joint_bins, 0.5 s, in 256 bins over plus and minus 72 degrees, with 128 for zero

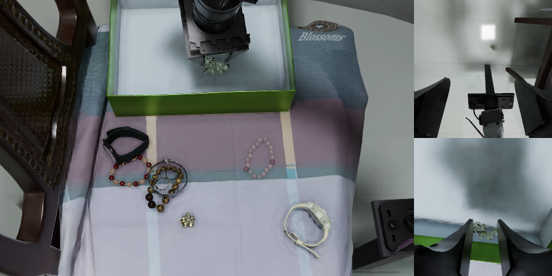R joints 54 116 94 -54 14 46, 258 -70 72, 32 5 -94, 11 -99 -1, 31. L joints 10 86 110 -87 6 9, 277 440 300, 45 -2 -89, 0 -100 2, 87. Camera -115 -40 698, 36 -2 -93, -5 -100 0

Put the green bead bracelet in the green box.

128 130 124 135 128 127 72 128 128 128 128 128 128 255
